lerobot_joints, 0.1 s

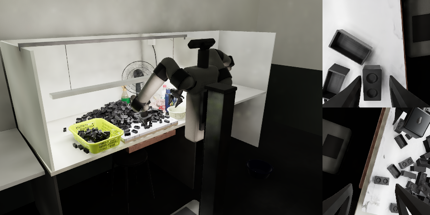R joints -49 68 -64 -101 10 -13 -52, 402 -171 152, 0 57 -82, 94 28 19, 56. L joints -30 23 -52 -89 -30 35 -69, 456 29 17, -4 -21 -98, -99 14 1, 36. Camera -848 990 753, 72 -60 -34, -64 -77 0
{"right_j1.pos": -48.9, "right_j2.pos": 67.6, "right_j3.pos": -64.4, "right_j4.pos": -101.0, "right_j5.pos": 9.6, "right_j6.pos": -12.9, "right_j7.pos": -52.1, "right_grip.pos": 63, "left_j1.pos": -30.3, "left_j2.pos": 23.4, "left_j3.pos": -52.5, "left_j4.pos": -89.2, "left_j5.pos": -29.9, "left_j6.pos": 34.9, "left_j7.pos": -69.0, "left_grip.pos": 40}

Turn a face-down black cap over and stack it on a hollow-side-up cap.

{"right_j1.pos": -48.9, "right_j2.pos": 67.6, "right_j3.pos": -64.4, "right_j4.pos": -101.0, "right_j5.pos": 9.6, "right_j6.pos": -12.9, "right_j7.pos": -52.1, "right_grip.pos": 64, "left_j1.pos": -30.4, "left_j2.pos": 23.1, "left_j3.pos": -52.1, "left_j4.pos": -88.8, "left_j5.pos": -30.0, "left_j6.pos": 34.5, "left_j7.pos": -69.1, "left_grip.pos": 36}
